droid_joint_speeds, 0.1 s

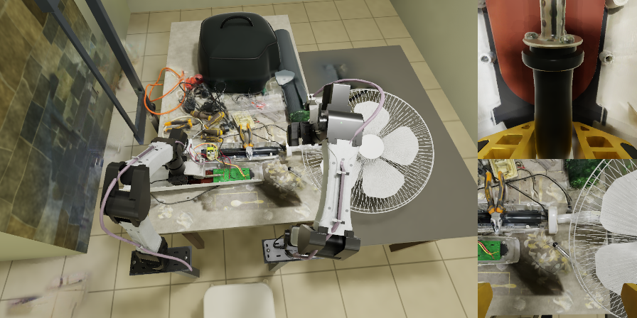R joints -13 77 98 -83 -5 -11, 274 -281 319, 48 -2 -88, -1 -100 1, 94. L joints -14 104 63 -50 1 77, 297 158 32, -2 0 -100, -100 1 2, 23. Camera -125 -47 967, 46 -2 -89, -8 -100 -2

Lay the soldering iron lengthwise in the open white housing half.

[0.00, 0.00, 0.00, 0.00, 0.00, 0.00, 0.00, 0.02, 0.00, 0.01, 0.02, 0.03, 0.00, 1.00]
